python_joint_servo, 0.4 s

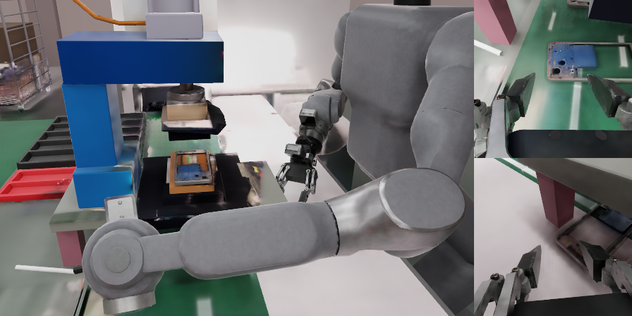R joints -70 46 -16 138 27 -41 11, 265 55 40, 47 66 -59, 81 -58 -2, 51. L joints 7 -53 12 -49 -17 1 80, 613 214 39, 14 -76 -63, -98 -17 -1, 66. Camera 499 821 514, -14 -91 -40, -99 15 0
right.servo_j([-1.226, 0.796, -0.278, 2.416, 0.480, -0.722, 0.193])
right.gripper.move(0.051)
left.servo_j([0.128, -0.920, 0.217, -0.864, -0.295, 0.022, 1.397])
left.gripper.move(0.066)

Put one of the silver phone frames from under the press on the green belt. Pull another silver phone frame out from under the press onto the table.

right.servo_j([-1.182, 0.786, -0.318, 2.412, 0.492, -0.722, 0.209])
right.gripper.move(0.050)
left.servo_j([0.112, -0.915, 0.256, -0.855, -0.321, 0.014, 1.383])
left.gripper.move(0.064)
